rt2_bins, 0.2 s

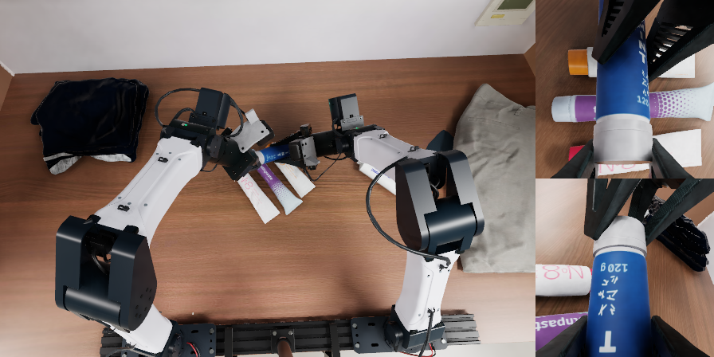R 411 -5 99, -1 96 -29, 81 18 56, 35. L 383 54 120, 19 -49 -85, -84 -53 12, 32. Camera 72 27 796, 36 -1 -93, -4 -100 -1

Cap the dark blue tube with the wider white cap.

0 129 128 128 128 128 128 207 128 128 129 135 117 121 195
